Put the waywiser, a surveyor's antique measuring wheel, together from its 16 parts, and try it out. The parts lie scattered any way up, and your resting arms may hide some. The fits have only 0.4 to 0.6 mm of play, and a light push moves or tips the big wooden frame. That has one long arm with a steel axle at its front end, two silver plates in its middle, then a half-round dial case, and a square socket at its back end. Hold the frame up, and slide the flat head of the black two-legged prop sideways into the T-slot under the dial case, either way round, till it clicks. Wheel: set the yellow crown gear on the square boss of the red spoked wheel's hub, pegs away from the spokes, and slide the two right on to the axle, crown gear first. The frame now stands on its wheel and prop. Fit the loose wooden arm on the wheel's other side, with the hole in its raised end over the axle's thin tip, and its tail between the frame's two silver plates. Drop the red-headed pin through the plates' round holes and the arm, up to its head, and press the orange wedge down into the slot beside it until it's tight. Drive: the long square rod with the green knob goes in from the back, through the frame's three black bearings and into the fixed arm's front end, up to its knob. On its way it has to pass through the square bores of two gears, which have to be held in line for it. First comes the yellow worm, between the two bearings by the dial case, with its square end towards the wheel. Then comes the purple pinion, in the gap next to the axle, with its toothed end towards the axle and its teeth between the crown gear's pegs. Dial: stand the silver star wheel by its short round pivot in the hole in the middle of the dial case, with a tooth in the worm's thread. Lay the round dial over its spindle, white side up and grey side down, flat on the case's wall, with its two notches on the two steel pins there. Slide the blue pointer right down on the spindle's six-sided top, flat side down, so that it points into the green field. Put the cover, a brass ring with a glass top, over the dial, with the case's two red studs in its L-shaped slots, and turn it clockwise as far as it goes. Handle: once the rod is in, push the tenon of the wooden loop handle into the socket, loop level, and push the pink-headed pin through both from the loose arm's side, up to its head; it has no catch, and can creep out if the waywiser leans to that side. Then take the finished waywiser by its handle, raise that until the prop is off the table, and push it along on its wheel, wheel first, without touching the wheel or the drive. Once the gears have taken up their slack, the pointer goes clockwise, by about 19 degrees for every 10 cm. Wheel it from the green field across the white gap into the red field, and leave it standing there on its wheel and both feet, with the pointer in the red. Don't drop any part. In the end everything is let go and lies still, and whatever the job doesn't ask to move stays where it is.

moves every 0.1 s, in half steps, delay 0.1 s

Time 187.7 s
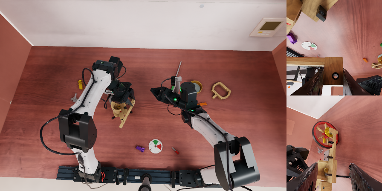C568 R506691332426539554555582517044 L482691320549585479540500592025

R467490478515502472500 L439456486499478494490
R454482472517500470500 L423454489499472494490
R468474487518500479500 L443460489503480494490
R469474489518502477500 L446474495503484494490
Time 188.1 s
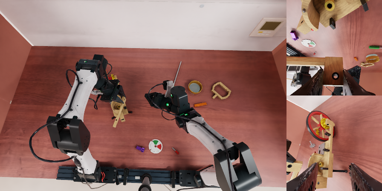C568 R501695327430548554565574519044 L473687321552584484529500596025

R466474486518502475500 L442488505501486494490
R451468478521500471500 L429494515499484496490
R450466482521502471500 L422506519500486498490
R456472487519504473500 L423518524502490500490
